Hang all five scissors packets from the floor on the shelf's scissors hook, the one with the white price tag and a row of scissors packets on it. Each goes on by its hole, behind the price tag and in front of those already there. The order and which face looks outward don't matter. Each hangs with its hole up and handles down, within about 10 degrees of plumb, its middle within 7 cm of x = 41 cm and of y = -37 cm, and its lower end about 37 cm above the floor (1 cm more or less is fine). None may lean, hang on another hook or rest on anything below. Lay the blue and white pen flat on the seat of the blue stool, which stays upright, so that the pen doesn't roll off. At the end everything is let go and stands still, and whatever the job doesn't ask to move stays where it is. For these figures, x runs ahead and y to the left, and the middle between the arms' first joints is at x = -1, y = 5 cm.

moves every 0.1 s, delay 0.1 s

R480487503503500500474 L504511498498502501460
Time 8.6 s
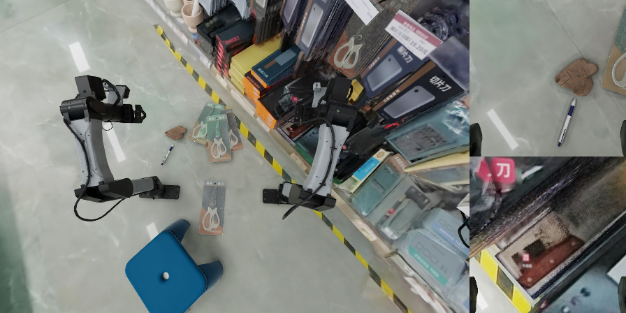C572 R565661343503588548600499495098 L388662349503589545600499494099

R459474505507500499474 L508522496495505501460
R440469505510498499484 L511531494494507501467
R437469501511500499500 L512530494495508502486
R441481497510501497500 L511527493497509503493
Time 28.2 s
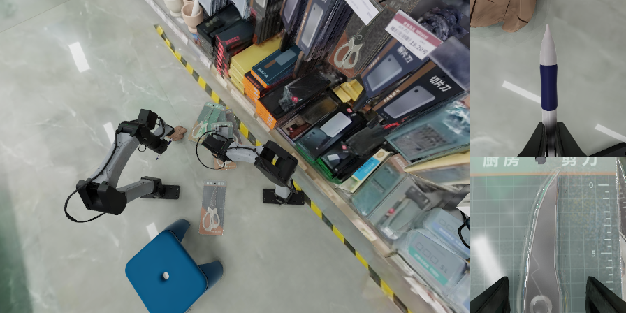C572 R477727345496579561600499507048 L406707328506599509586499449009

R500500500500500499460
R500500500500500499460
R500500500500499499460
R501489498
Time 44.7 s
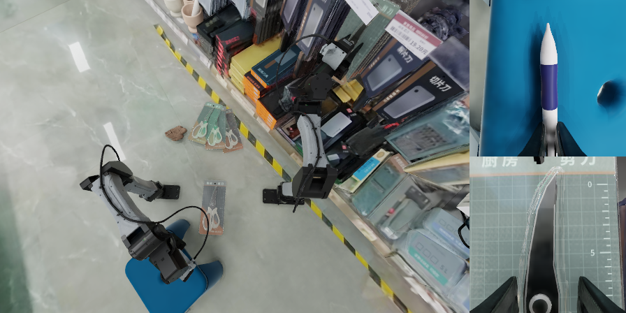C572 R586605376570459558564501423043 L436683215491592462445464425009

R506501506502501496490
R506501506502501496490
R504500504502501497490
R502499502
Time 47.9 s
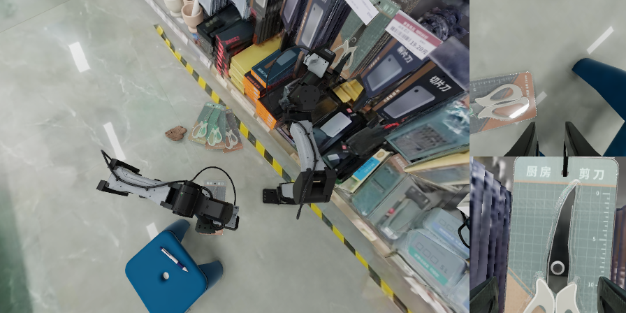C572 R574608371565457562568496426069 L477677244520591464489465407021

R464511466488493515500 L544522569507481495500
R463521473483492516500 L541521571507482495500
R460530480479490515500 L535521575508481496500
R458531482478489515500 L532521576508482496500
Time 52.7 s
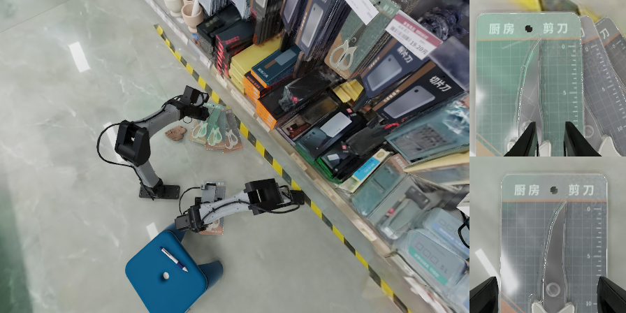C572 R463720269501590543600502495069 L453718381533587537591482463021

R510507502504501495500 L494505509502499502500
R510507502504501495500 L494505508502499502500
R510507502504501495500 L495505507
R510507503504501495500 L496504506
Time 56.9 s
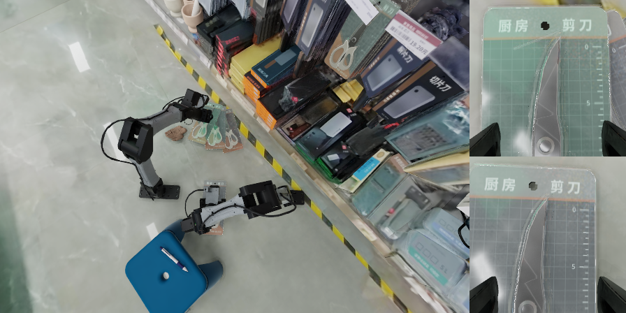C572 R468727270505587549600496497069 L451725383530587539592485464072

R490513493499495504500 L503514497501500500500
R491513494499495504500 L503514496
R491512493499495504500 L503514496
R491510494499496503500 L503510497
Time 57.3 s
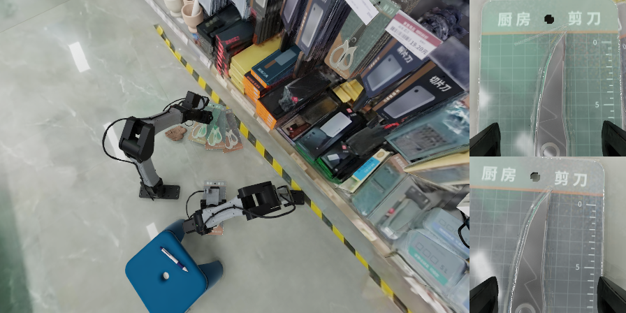C572 R468730269503587549600496500070 L451728383529587540592485464072

R490507494499497503500 L503507497
R490505495499497503500 L503505496
R491503495499498503500 L503505495
R491503495499498504500 L503505495
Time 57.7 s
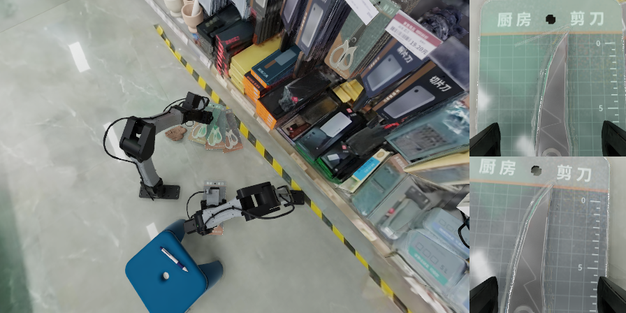C572 R468732269503587549600496501070 L451729384530586541592485464072

R491503495499498504500 L503505495
R491503495499498504500 L503505495
R492503495499498503500 L503505495
R492503495499498503500 L503505495
R493502496499498502500 L503505495
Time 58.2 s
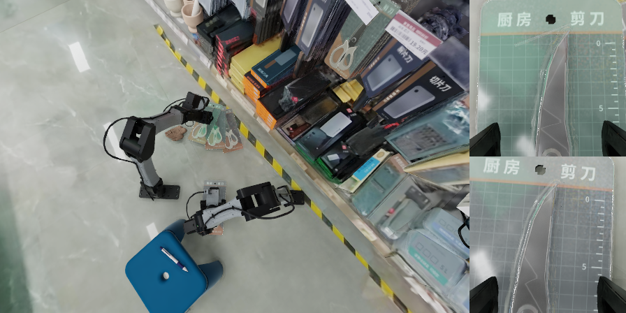C572 R467732269502587549600497501070 L451729384530586541592486464072

R494502496 L502505495
R494502497 L502504496
R494502497 L502502497
R494502497 L503500498
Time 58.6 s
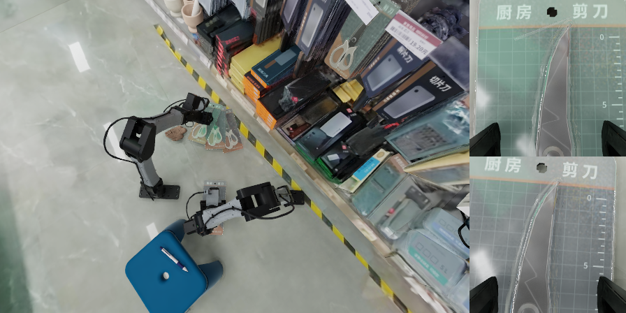C572 R467732269502587549600497501070 L450730383529587541592486464072

R494502497 L503500498
R494502497 L503500498
R495501497 L503500498
R496501497 L502500498
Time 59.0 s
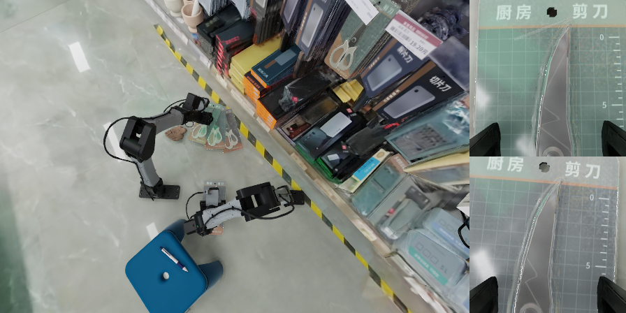C572 R467732269501587549600498502070 L451730383529587541592486464072

R497501497 L502500498
R498501498
R498501498
R498501498
R498501498
R498501498
R498501498
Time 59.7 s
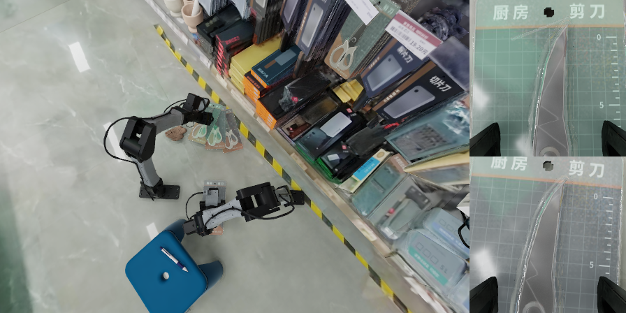C572 R466732269500587549600498503070 L451730383529586541592485464072

R498501498
R498501498
R498501498
R498501498
R498501498499500501460 L500500499500501500460
R499501498499500501460 L500500499500500500460
R501500498499500500460 L499500500500500500460
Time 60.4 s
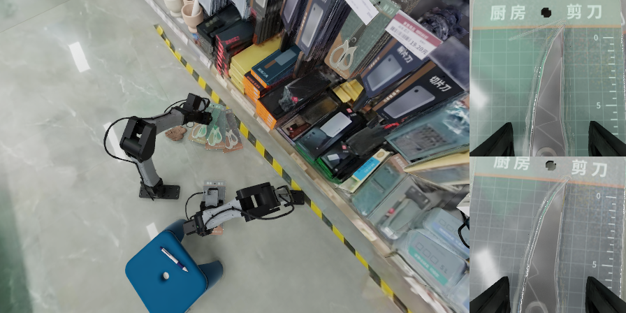C572 R465732268499587550600499503047 L452730383530586541592485464048

R502501498499501499460 L497501500499500500460
R502501499499501499460 L497500500499500500461
R502501498499501499460 L497501500499500500461
R503491498 L496492500
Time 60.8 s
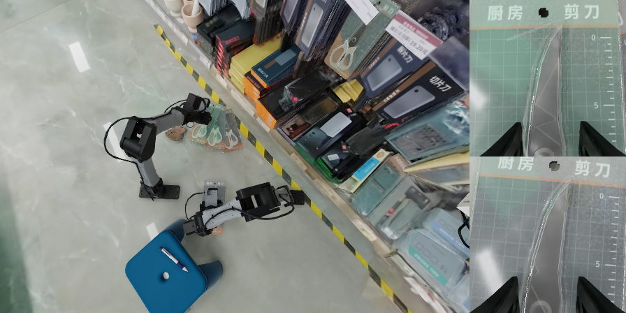C572 R465732268499587550600500503041 L452730383530586541592485464041

R504481499 L495485500
R511466499 L493466493501500500490
R519452500 L492449486
R530439502 L496436474505503498490
R537428503 L504429466510505496490
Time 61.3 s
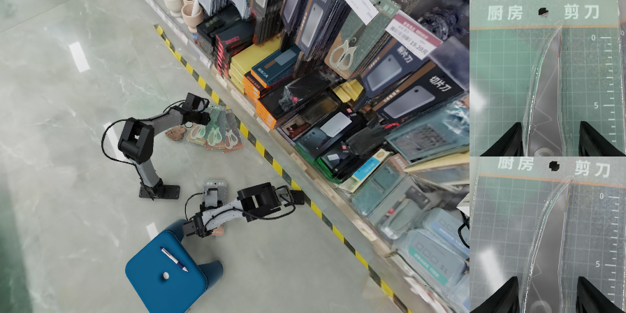C572 R467729268500587550600497504041 L451726380529587539592485464041

R541430505 L507433457512506495490
R545439507 L507442453511506495490
R540464509501503496490 L499472466505503498490
R534484510502504492490 L493496481500500501490
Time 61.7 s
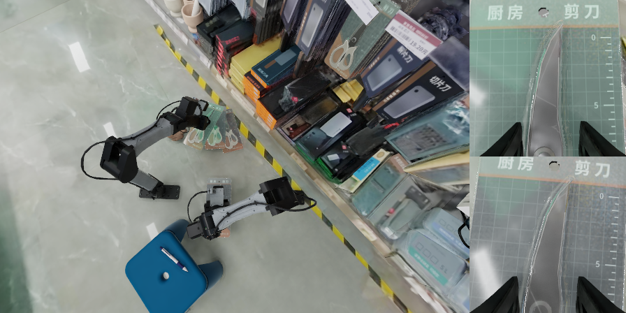C572 R474712267496587549600501506041 L454709366537581545588485454041

R527494509502504492490 L491505495498498502490
R523495507502504494490 L493502499
R519494507501504495490 L495495504
R518494506501504496490 L496494504
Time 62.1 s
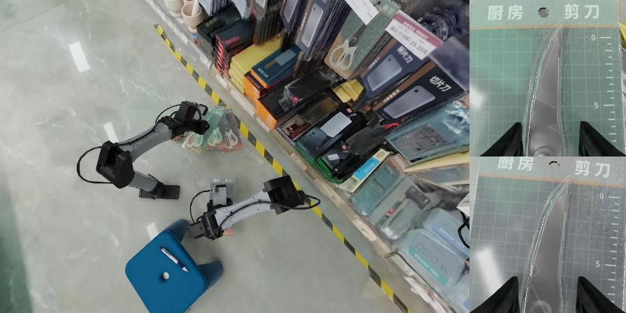C572 R477711268499587550600498506041 L453711362536583543588485454041

R518494506501503496490 L496494504
R517494506501503496490 L497494504
R517494506501503496490 L497494504
R517494506501503496490 L497494504
R517494506501503496490 L496494504
R517494506501503496490 L496494504
R515494506501503497490 L497494503
R511493504501503499490 L498494503
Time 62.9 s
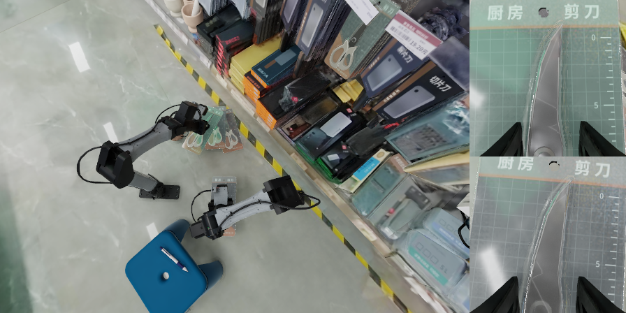C572 R480711269502586550600494505041 L453711362536583543588486454041

R507493503 L498494503
R504493502 L498494504
R503493502 L498493504
R503493502 L498493504
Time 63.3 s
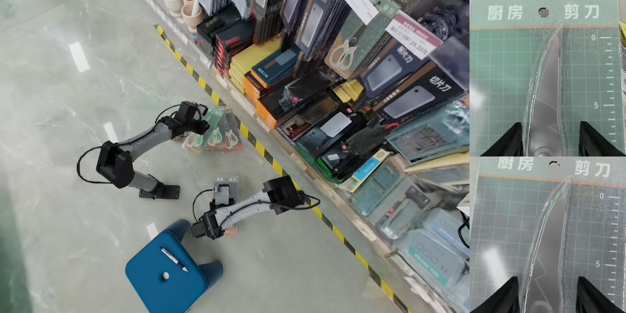C572 R481711269505586551600493503041 L453711362536583543588486454041

R503493502 L498493504
R503493502 L499493504
R503493502 L499493504
R503493502 L499493504
R502494501 L499493504
R501496501 L499493504
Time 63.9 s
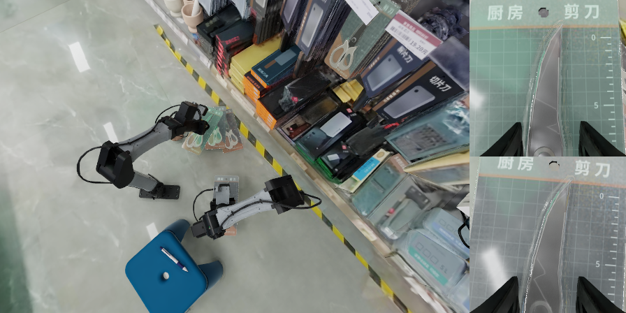C572 R482710269504586551600494503041 L453711361536583543588486454041

L499493504
L499493504
L499493504
L500493504
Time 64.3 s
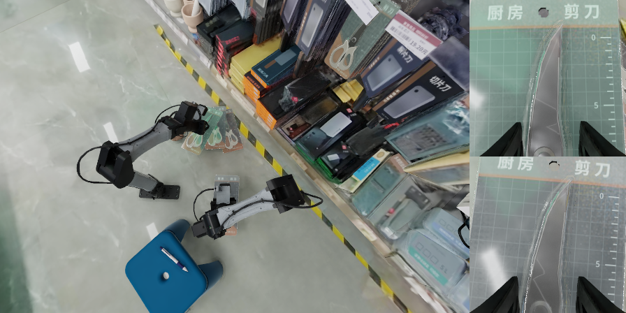C572 R482709270504586551600494503041 L452711361535583543588486455041

L501493503
L502493503
L502493503
R491493511500497503490 L502493503
R482487522501495506490 L502493503
R473481530502492509490 L502493503
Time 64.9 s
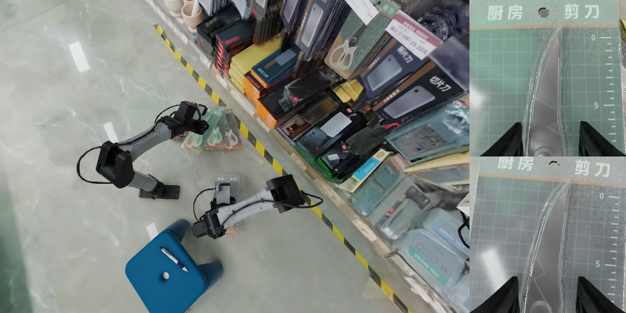C572 R482709271504586550600494503041 L452711362535583543588486455041

R472483526503492510490 L502493503
R470481526505490511490 L501495502
R469478528506490511490 L501497501
R467474533508489513490 L500498500
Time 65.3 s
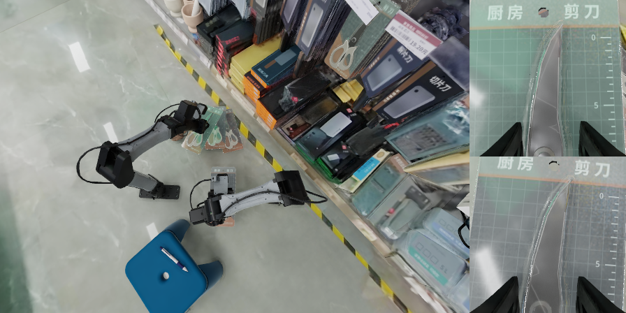C572 R478704279498586551600499506041 L452710362536583543588486455041

R470476529508491512490 L500498500
R471473530509492512490 L500498500
R472472532511492511490 L500498500
R472467537512493512490 L500498500
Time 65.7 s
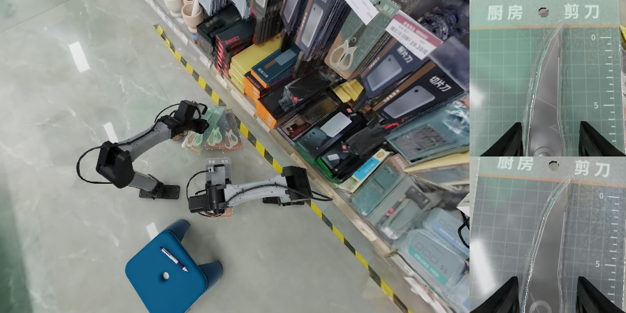C572 R474699288490583554599504512041 L452710362536583543588486455041

R474469532511494512490 L500498500
R476466532512495512490 L500498500
R477463533513495512490 L500498500
R478458538515496513490 L500498500
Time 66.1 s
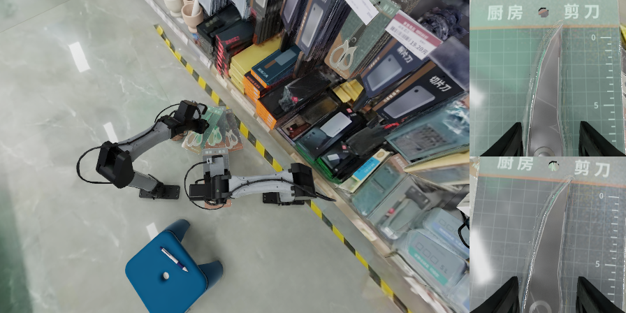C572 R473693298485579559598507516041 L452710362536583543588486455041

R479461533514497513490
R481458533515497512490
R484457534516498512490
R487453540517499512490
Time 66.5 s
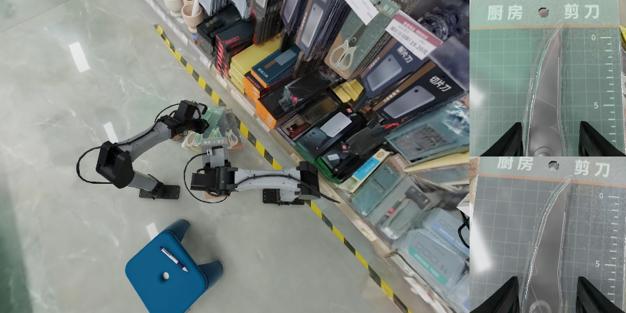C572 R473687307482573566598507519041 L452710362536583544588486455041

R487456534515500512490
R490454533516500511490
R492453534517501510490
R494448538519502510490
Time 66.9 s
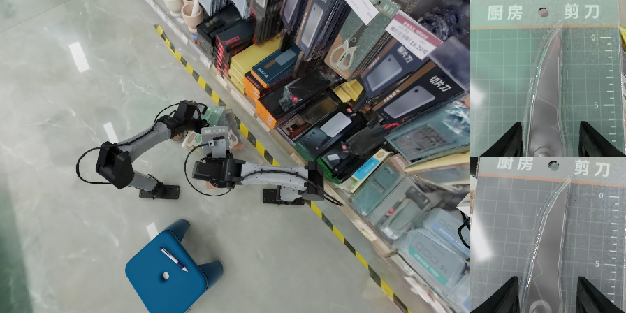C572 R474679316481566572598507519041 L452709362536582544588486455041

R494451533517502511490
R496449531517503511490
R499447532518503511490
R504443536519505510490
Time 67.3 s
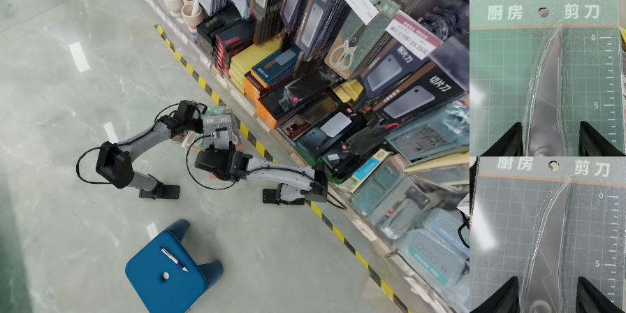C572 R478673324482559579598505518041 L452709362536582544588486455041

R501447530518504511490
R504446528518505510490
R507444528519506509490
R513441532520507509490
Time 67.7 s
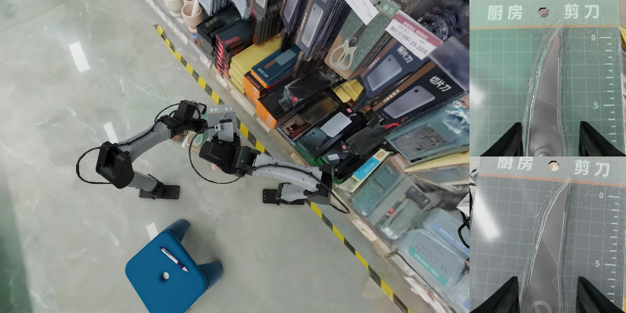C572 R483665331486551585599502516041 L452709362536582544588486455041

R510444527518507510490
R512443525518507509490
R515443524518508508490
R520440526519509508490
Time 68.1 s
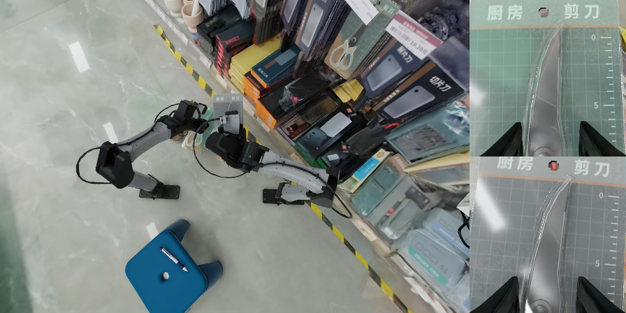C572 R489658338491543590599498511041 L452709362536582544588486455041

R517442522518508509490
R519440519519509509490
R522440517519509508490
R527438519519511508490
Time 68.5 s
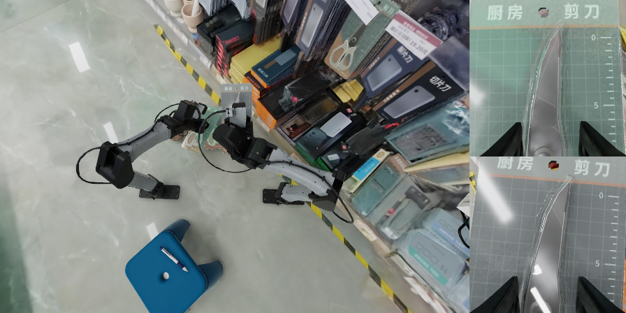C572 R497650343499535594600493504041 L452709362536582544588486455041

R523442516518510509490
R525442513518510508490
R527441511518511507490
R534439511518512507490
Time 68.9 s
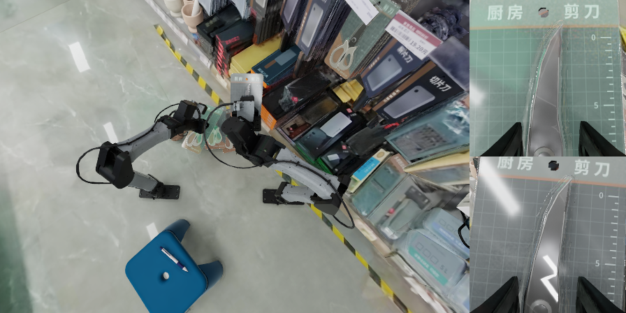C572 R505643347508527596599489495041 L452709362536582544588486455041

R528443508517511508490
R530443505517511508490 L509500490499503500490
R532442503517512507490 L518501479498506501490
R539441503518514506490 L526501470497508502490
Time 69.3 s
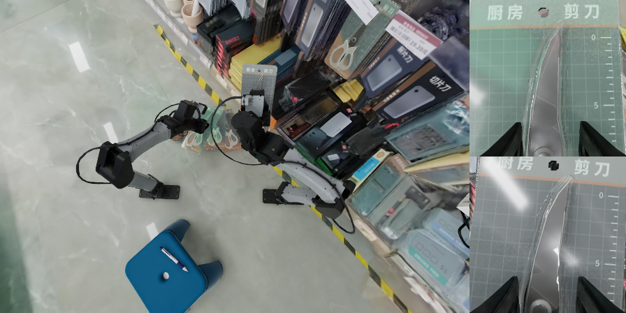C572 R515636349518519596598485485041 L453709362536583544588486455041

R533445501517512507490 L524501472497507502490
R534446498517512507490 L525504473497505502490
R535447495516512506490 L526505476497502502490
R541447494516514505490 L531506474496502502490
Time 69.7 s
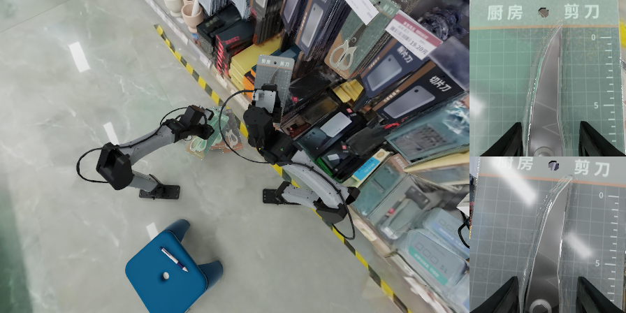C572 R526628349529512595595483473041 L460710354538584539584486448041

R534451494515512506490 L526507479496501502490
R535451494515512506490 L525513480496500504490
R536451494515512506490 L527520478495499506490
R540449494516513505490 L532523472494499506490
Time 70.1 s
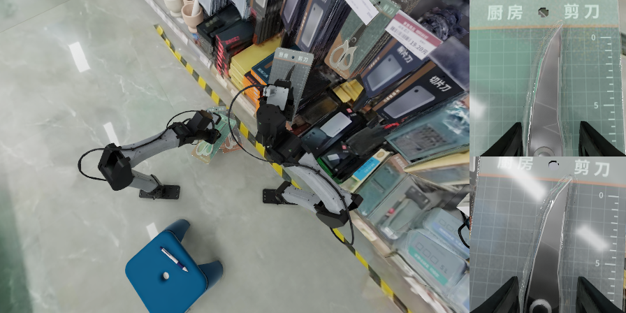C572 R536622348541506591590480461041 L469708347540584537583484446041

R539447497516512505490 L534520469495500505490
R536445501517511505490 L532517469497500505490
R532445505517509505490 L531515470498500505490
R523452511517506504490 L530512469500501505490
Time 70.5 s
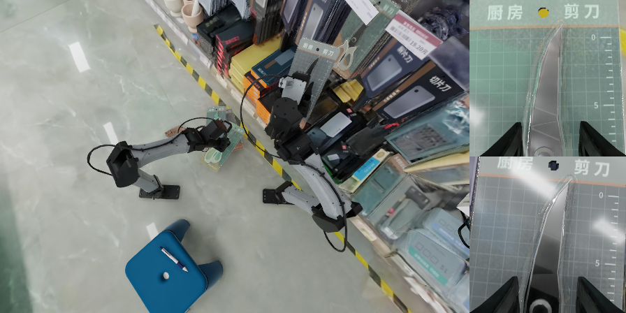C572 R550614347556501583581480445041 L481710337540586533581484443041

R515460518515502502490 L528510468501502505490
R510466521515500500490 L526508468502502505490
R508464520516499500490 L527509469503503507490
R507461517518498500490 L528511469504503508490
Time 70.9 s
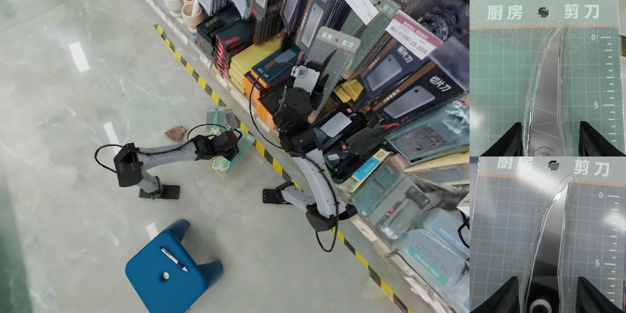C572 R559610351564497577575480437041 L492708327542585533578485439041

R506460515519497500490 L527514470504503510490
R505462514519497499490 L523528475504501512490
R504464514519497499490 L520540481505498514490
R501468512518497499490 L512543488504496514490
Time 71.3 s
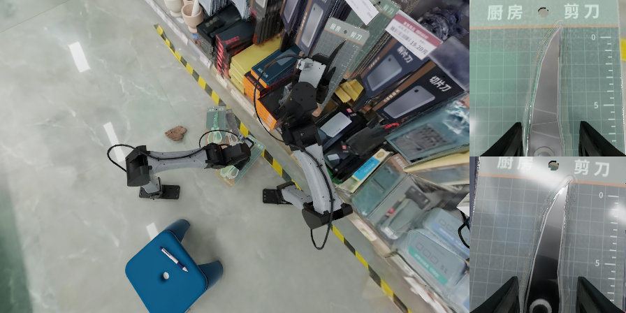C572 R563607354566492575573481434041 L503708317541585534575490435041

R499472512517496498490 L504548493503496512490
R498476511515496498490 L498545497503497509490
R498478511514496498490 L498542499503498506490
R496479510513496499490 L498537498503499505490
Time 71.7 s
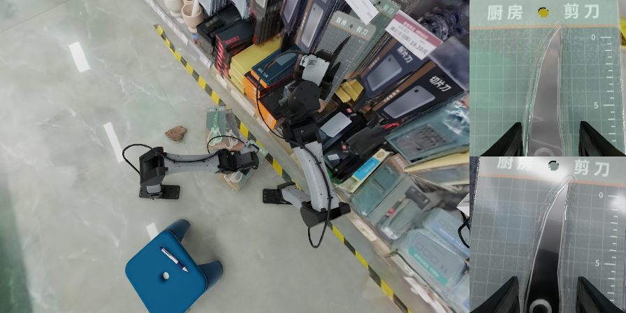C572 R565605356567487574572483432041 L506717315534587536577497436041

R495480509513496499490 L497539497502499505490
R495481509512496499490 L497538496502500505490
R496481508512496499490 L497538496502500505490
R495481508512496499490 L496538496502500505490
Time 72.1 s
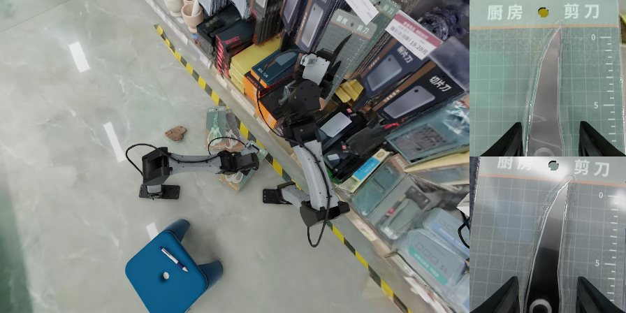C572 R566604357567486573571483432041 L506721316533587537578497437041

R495481507512496499490 L496536496502500505490
R495481508512496499490 L495535495502500505490
R495481508511496499490 L495534495501500505490
R495481508511496499490 L495535495501500505490
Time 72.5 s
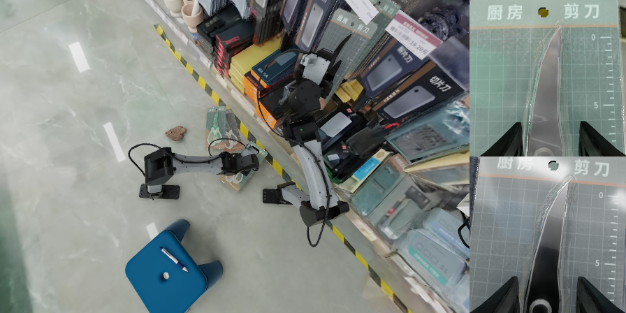C572 R566604357567485573571484432041 L506725316533587537578497437041

R495481507511496499490 L494533495501500505490
R495481506511496499490 L494530495501500505490
R495481506512496499490 L494528495501500505490
R495481506512496500490 L494526495501500505490
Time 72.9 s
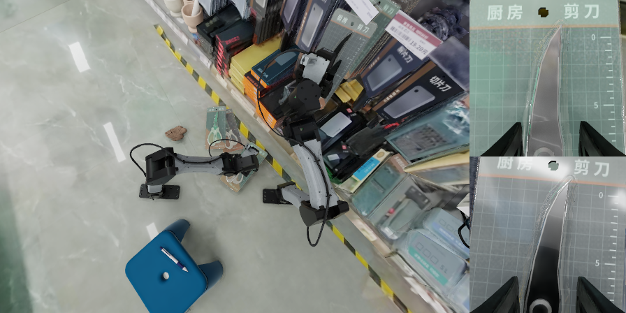C572 R566604357567485573571483432041 L507727316533587537578497437041

R495481506512496500490 L493526495501500505490
R495481506511496500490 L493527495501500506490
R495481506511496500490 L493527495501500506490
R495480506512496500490 L493527495501500506490
R495481506511496500490 L493526495501501506490
R495480505511496500490 L493526495501501506490
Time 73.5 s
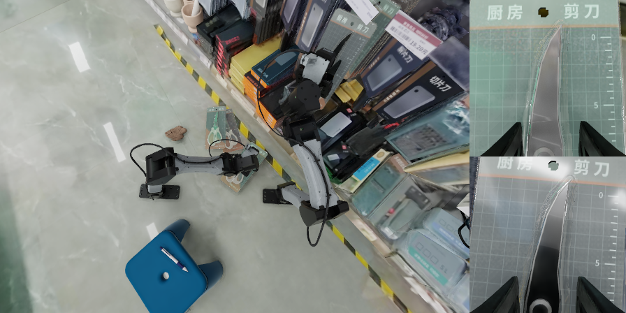C572 R566604357567485573571483432041 L507727316534587537578497437041

R495480506511496500490 L492523495501500505490
R495480506512496500490 L494517496501500504490
R495480505512496500490 L495515496502500503490
R495480505512496500490 L496515497501500503490
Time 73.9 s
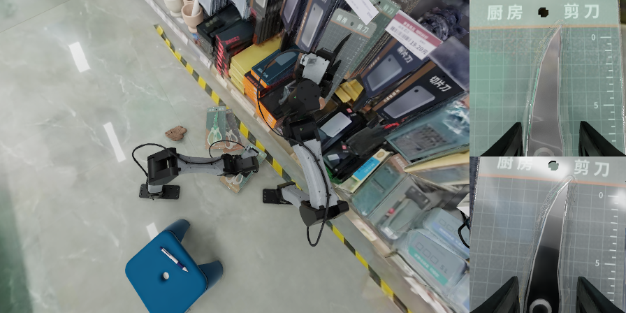C572 R566604358567485573571483432041 L506730316532587537578498437041

R496480505512496500490 L495515497501500503490
R496480505512496500490 L495515497501500504490
R495480505512496500490 L495515497501500504490
R495480505512496500490 L495515497501500504490
R495480505512496500490 L495515497501500504490
R495480505512496500490 L495515497501500504490
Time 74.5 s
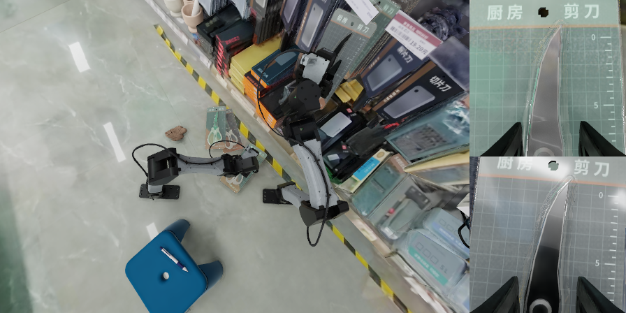C572 R566604358567485573571483432041 L506730315532587537578498437041

R495481505511496500490 L495513497501500503490
R495480505512496500490 L496509499
R496481504511496500490 L497504500
R497480502511497500490 L497504500
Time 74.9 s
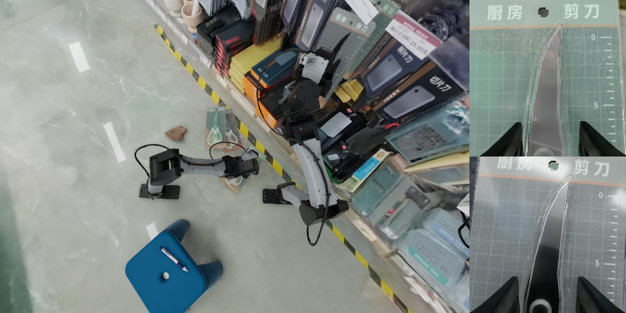C572 R565604358566485574572483432041 L505732315530587538578501437041

R497481502511497500490 L498504500
R497481501511498500490 L497504500
R497481501511498501490 L498504500
R498482501511498501490 L498504500
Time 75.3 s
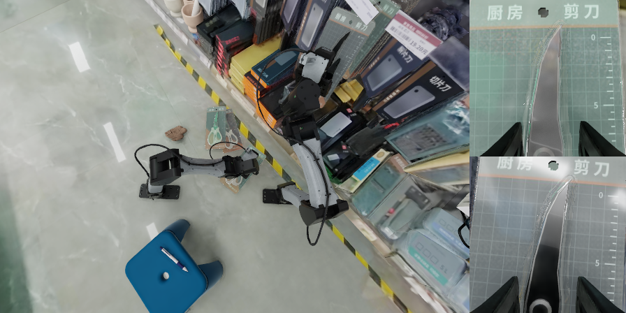C572 R565604359565484574572483433041 L505732315530587538578501437041

R498482502511498501490 L498504500
R498482501511498501490 L498504500
R498482501511498501490 L497504500
R498482501511498501490 L498503500
R498482501511498501490 L498503500
R498482501511498501490 L498503500
R498483500510498501490 L498503500
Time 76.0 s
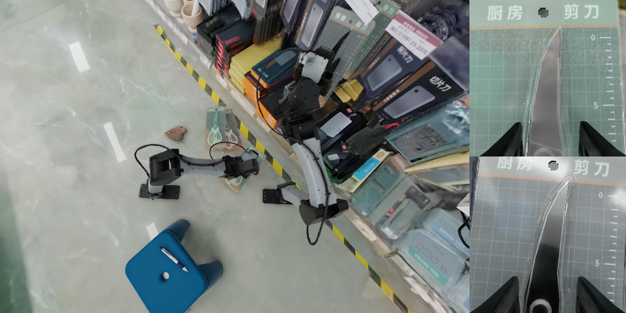C572 R565604359565483574572483433041 L505732315530587538578501437041

R499484498510498501490 L498503500
R500485496509499501490 L498503500
R501486496508499501490 L498503500
R501488496507499502490 L498503500
